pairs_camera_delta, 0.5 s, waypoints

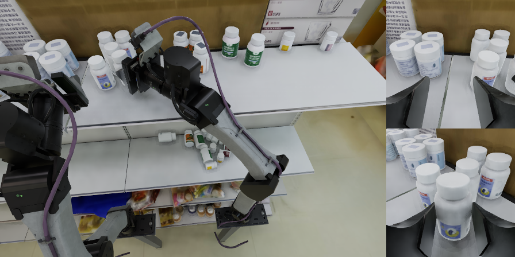R -178 -163 538, -81 -54 24, 58 -67 46, 49. L -309 -112 468, -20 -90 39, 98 -17 10, 62. Camera 911, -1 -57 -82

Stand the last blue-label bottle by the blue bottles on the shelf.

R: position x=-14 y=+1 z=+13 rotation rx=+0.0 ry=+0.3 rz=-0.7 grip=-42 | L: position x=+2 y=+1 z=-5 rotation rx=+0.2 ry=-0.2 rz=+0.6 grip=+1
